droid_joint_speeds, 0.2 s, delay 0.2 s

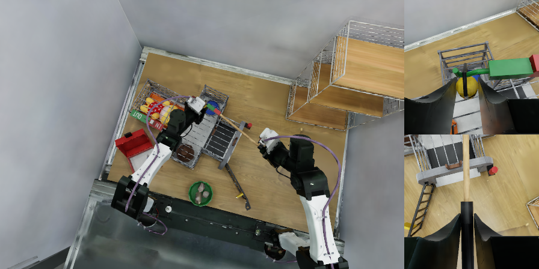R joints 23 90 97 -59 -23 -34, 334 -115 264, 38 58 -72, 88 -47 9, 18. L joints -14 95 60 21 14 4, 480 156 188, 86 -45 -23, -46 -89 1, 30. Camera 172 93 1117, 19 4 -98, 23 -97 0

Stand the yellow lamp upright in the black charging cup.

[0.01, 0.00, -0.01, -0.02, 0.00, 0.01, 1.00, 0.00, -0.06, 0.11, -0.17, 0.00, 0.00, 0.73]
